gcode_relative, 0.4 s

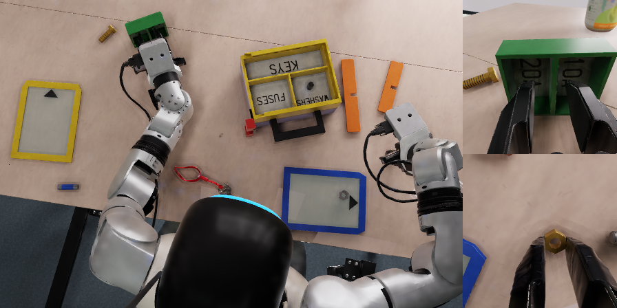R 308 -235 17, 18 17 -97, 66 -75 -1, 17. L 388 282 31, 76 63 -16, 63 -78 -2, 25. Camera 56 7 920, 17 6 -98, 30 -95 0

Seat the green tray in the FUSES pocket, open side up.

T1 G91 G1 X0.0 Y0.0 Z0.0 A0.0 B0.0 C0.0 S0.0
T2 G91 G1 X-0.7 Y0.1 Z-0.3 A0.2 B0.3 C0.1 S20.2
